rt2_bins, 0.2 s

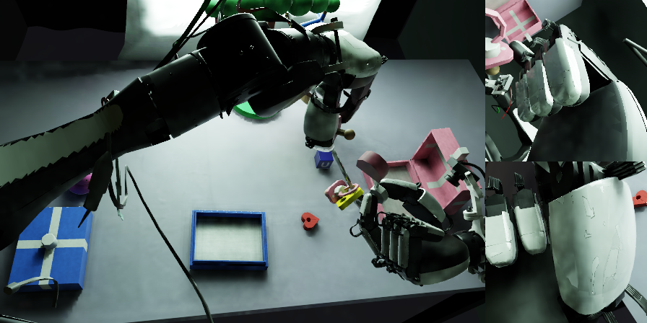R 261 -58 215, 75 62 20, 58 -78 25, 9, tips 16 89 75, 15 53 79, 21 74 13, 40 72 5, 56 71 -7. L 326 9 278, -34 -44 -83, 75 -66 4, 40, tips 25 -102 79, 27 -36 82, 20 -73 15, 36 -72 4, 53 -71 -8. Camera -5 209 702, 54 -14 -83, -9 -99 11

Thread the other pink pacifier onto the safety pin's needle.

0 128 128 128 128 128 128 255 128 128 128 128 128 128 128 128 128 128 128 128 128 128 128 127 125 126 126 127 126 255 128 128 128 128 128 128 128 128 128 128 128 128 128 128 128
